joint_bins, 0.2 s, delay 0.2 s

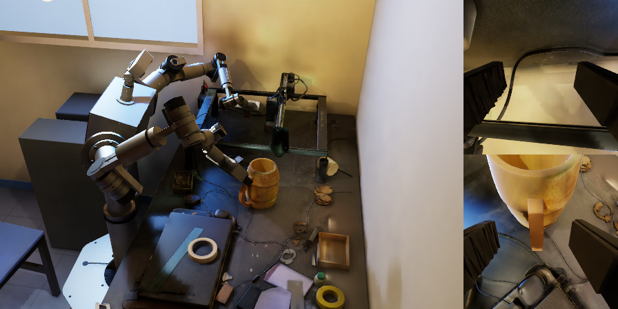R joints 54 65 -33 -103 81 37 66, 399 -68 176, 42 44 -80, 74 -68 1, 69. L joints 17 23 -12 -116 -45 114 31, 396 627 90, 19 77 -60, -97 24 0, 72. Camera 510 -1498 1265, -9 82 -56, 99 10 0

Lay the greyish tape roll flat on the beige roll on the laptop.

128 128 128 129 128 128 128 255 128 128 128 128 128 128 128 255
